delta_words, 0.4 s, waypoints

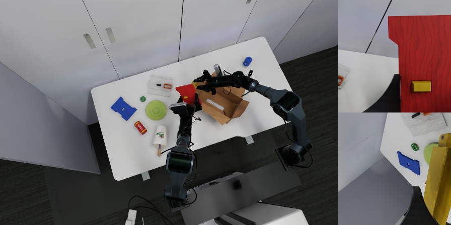R 151 1210 508, -81 56 13, 42 73 -54, 40. L 98 1166 417, 14 26 96, 87 -49 1, 77. Camera 1455, 0 96 28, 100 0 0

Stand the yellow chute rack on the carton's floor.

R left 14 down 2 near 1 tipleft 1 close 1 L right 0 tipaway 0 close 41
